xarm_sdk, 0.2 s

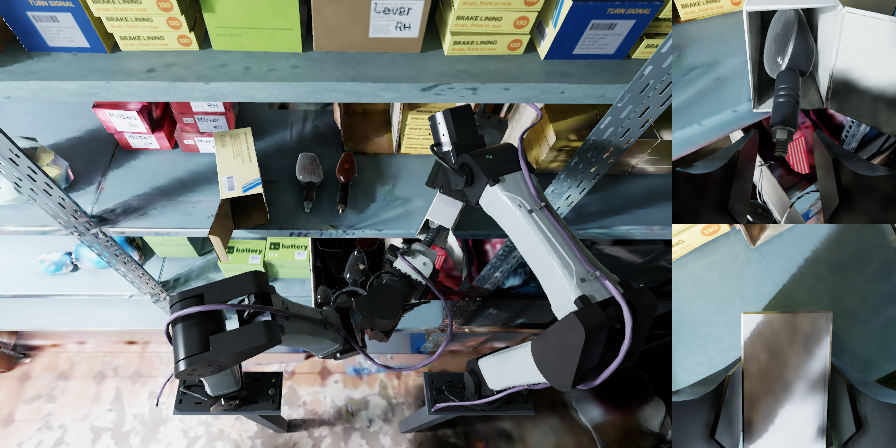R 349 -204 55, 62 -34 -70, -48 -87 0, 55. L 228 -130 0, 84 -54 3, -54 -84 0, 46. Camera -119 41 679, 52 -1 -85, 0 -100 1
right.set_servo_cartesian([349.2, -204.2, 55.1, -179.8, -45.3, -29.1])
right.set_gripper_position(538)
left.set_servo_cartesian([227.6, -129.9, -0.4, -5.4, -88.5, 152.4])
left.set_gripper_position(445)

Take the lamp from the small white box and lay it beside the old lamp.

right.set_servo_cartesian([351.2, -205.2, 55.2, -180.1, -46.0, -29.9])
right.set_gripper_position(149)
left.set_servo_cartesian([232.9, -129.3, 12.0, 81.1, -64.3, 65.2])
